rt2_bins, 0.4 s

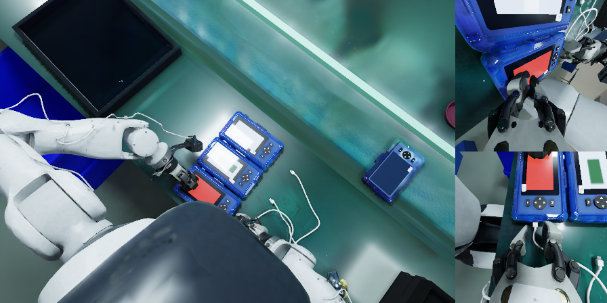R 207 1 31, -6 82 -57, 100 7 0, 27. L 200 183 41, 4 -71 -70, 5 -70 71, 0. Camera 182 16 1020, 18 16 -97, 67 -75 0

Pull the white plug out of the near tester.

0 128 132 123 128 128 126 255 128 128 121 128 128 128 255
